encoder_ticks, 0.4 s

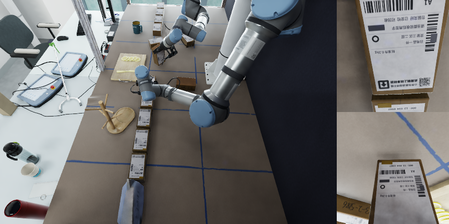R joints 24 -30 82 -123 71 297, 514 -67 160, 42 -52 -74, 72 69 -7, 85. L joints -51 -120 -71 -146 -137 -161, 571 252 81, 0 -48 -88, 100 -1 0, 87. Camera 408 1111 1003, 1 -57 -82, -100 -3 1
2324,1707,2979,647,2858,5430,85,1467,686,1239,390,488,215,87

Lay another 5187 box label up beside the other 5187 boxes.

2348,1700,3074,619,2979,5110,44,1467,686,1239,390,488,215,88
